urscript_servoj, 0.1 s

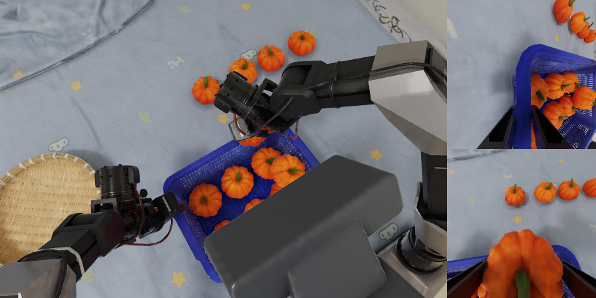R joints 33 108 -88 37 -22 37, 384 -162 147, 31 -5 -95, -16 -99 0, 79. L joints -29 112 -73 20 -20 -26, 324 72 90, -3 -54 -84, -3 -84 54, 17. Camera 176 46 747, 31 -20 -93, -54 -84 0
servoj([0.5833, 1.8931, -1.5272, 0.6529, -0.3884, 0.6413]) # right
rq_move(42) # right
servoj([-0.5078, 1.9531, -1.2729, 0.3449, -0.3510, -0.4522]) # left
rq_move(209) # left

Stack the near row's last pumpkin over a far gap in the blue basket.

servoj([0.6646, 1.8568, -1.3846, 0.5707, -0.4292, 0.7096]) # right
rq_move(152) # right
rq_move(255) # left
